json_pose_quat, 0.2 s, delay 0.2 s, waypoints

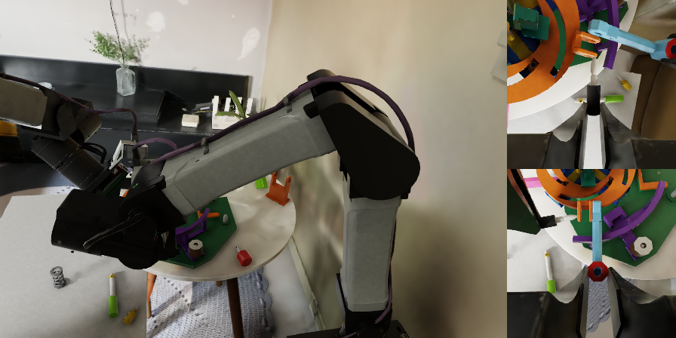R 199 2 100, 85 -7 -53, -6 -100 3, 20. L 272 74 78, -19 -68 -70, -91 -14 39, 13. Camera -269 -20 560, 80 -24 -55, -21 -97 11
{"right": {"position": [0.199, 0.002, 0.100], "rotation": [0.029, 0.873, -0.019, 0.486], "gripper": 0.020}, "left": {"position": [0.272, 0.074, 0.078], "rotation": [0.361, 0.742, -0.548, 0.136], "gripper": 0.013}}

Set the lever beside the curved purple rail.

{"right": {"position": [0.199, 0.012, 0.107], "rotation": [0.016, 0.872, -0.026, 0.489], "gripper": 0.000}, "left": {"position": [0.272, 0.073, 0.078], "rotation": [0.364, 0.738, -0.551, 0.135], "gripper": 0.000}}
